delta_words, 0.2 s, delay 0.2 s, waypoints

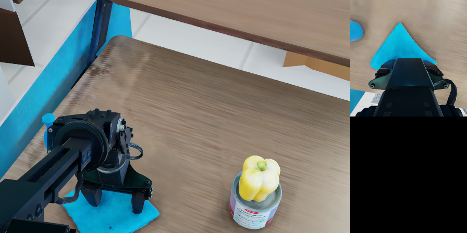R -81 543 299, 0 100 -2, 99 0 -17, 49. Camera 572, 0 77 64, 100 0 0

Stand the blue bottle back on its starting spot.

R left 8 up 40 away 10 tipaway 1 ccw 1 open 1
